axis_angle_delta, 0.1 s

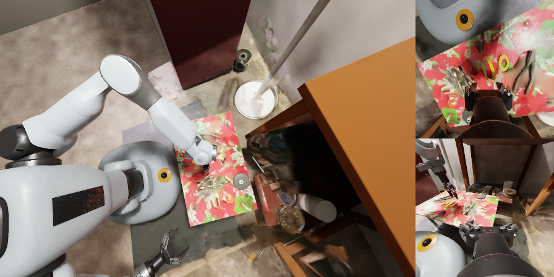R 300 -317 135, 78 23 -59, 29 -96 0, 102. L 501 17 60, 4 -17 -98, 34 93 -15, 73. Camera 504 40 888, 4 14 -99, 97 -23 0

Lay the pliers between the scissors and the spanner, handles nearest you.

left position: 1.5 3.6 0.2; rotation: 0.64 -0.29 -0.71 3.6; gripper: 7.4
